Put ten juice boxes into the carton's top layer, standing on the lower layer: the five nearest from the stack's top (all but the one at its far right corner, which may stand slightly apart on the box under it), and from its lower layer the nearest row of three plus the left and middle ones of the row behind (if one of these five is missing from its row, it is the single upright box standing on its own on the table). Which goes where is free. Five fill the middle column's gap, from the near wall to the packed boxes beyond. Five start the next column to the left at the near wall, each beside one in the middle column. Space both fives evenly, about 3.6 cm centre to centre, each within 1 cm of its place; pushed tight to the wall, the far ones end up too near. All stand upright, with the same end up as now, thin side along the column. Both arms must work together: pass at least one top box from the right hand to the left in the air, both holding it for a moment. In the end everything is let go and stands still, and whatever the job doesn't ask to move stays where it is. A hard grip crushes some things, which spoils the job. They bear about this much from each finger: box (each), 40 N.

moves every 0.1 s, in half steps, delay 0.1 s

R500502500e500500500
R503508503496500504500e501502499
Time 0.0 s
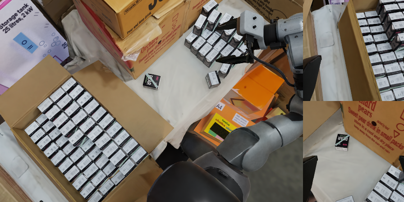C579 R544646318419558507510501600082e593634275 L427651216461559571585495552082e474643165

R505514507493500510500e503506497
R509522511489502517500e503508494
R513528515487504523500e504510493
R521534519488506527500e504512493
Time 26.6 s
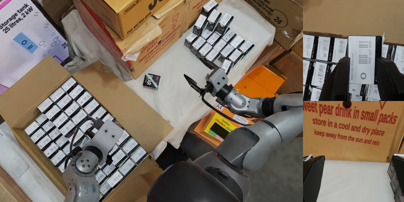C579 R536683319430516570570494572067e593641275 L474668261524583550578515439023e460631196

R642510612490522496500 L478518409483514492500
R646510613490522496500 L479518407483516492500
R649512613490522493500 L478518409483516492500
R630510593490520493500 L483514424487512493500
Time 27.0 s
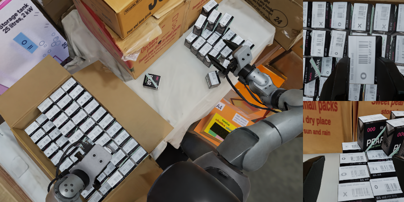C579 R557685337436521574575499566067e592641276 L469670245530586540574506433023e463630183

R610508572491518492500 L485512440490510493500
R574502541495512493500 L493508466494506495500
R549498521500510494500 L498508485496502496500
R531494507501508496500 L501506496
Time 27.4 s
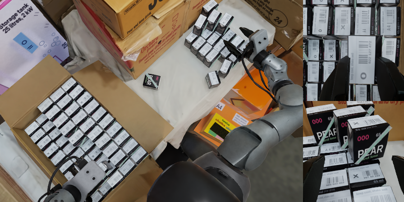C579 R570687347440526576579501561067e590646277 L467671236534587535570502428023e466629176

R521492506503506497500 L500506494
R520492508503506497500 L500506494
R519492506503506497500 L500506494
R517494505 L501504496
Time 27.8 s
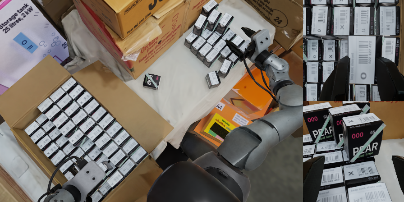C579 R572687347442526577580501560067e590646277 L467671236534587534570501428023e466630176

R510496504
R504496504
hold
hold
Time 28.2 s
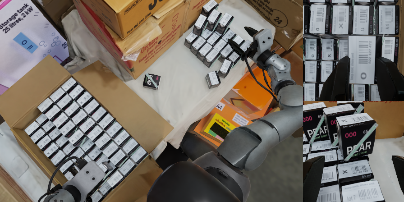C579 R573687348443526578581500559067e591646277 L467671236535588534570500429023e466630176

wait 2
R495504506 L500512500
R490510510 L501524501
R487522518 L503540503
R487532518 L504550504
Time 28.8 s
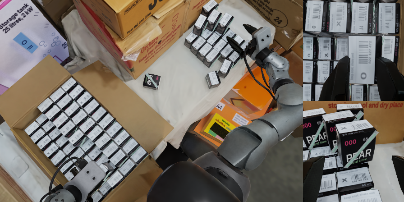C579 R572686350443523579581500559067e589647278 L467674235535587533571498429023e466630176

R485534519494500497500 L506554505499502499500
R485532519494500495500 L507550507
R484526520494500495500 L507540507497502497500
R485522519496500496500 L506534503
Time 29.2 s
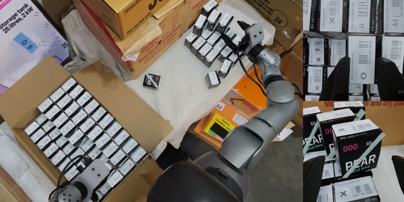C579 R568689355443523579581500558067e585652281 L468683235537587532571496429023e465633177

R489518515 L506526503
R492516512 L503522500
R495514506496498496500 L503514503
R494514503 L503512503
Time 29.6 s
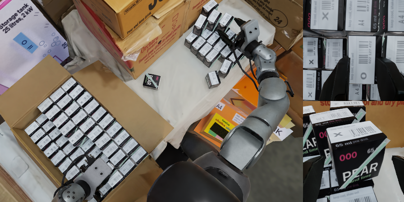C579 R566691358444524579582499558067e581655284 L469688235537587531571495430023e465635178

R496512499 L502506504
R496512496 L502506504
R497510494 L500504503
R496510496 L500504503
